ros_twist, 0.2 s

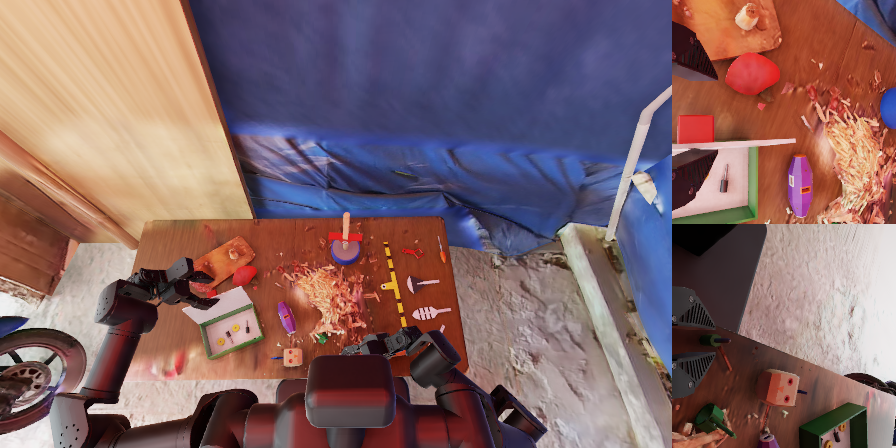R 159 -7 89, -23 67 -71, 95 32 0, 22. L 375 418 168, 18 -43 -88, -92 -38 0, 66. Camera 64 8 1268, 45 1 -90, -1 -100 -1

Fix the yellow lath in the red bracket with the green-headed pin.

right_twist: {linear: {x: -0.009, y: 0.024, z: -0.013}, angular: {x: 0.00, y: 0.00, z: 0.00}}
right_gripper: {position: 0.022}
left_twist: {linear: {x: 0.000, y: 0.000, z: 0.000}, angular: {x: 0.00, y: 0.00, z: 0.00}}
left_gripper: {position: 0.066}
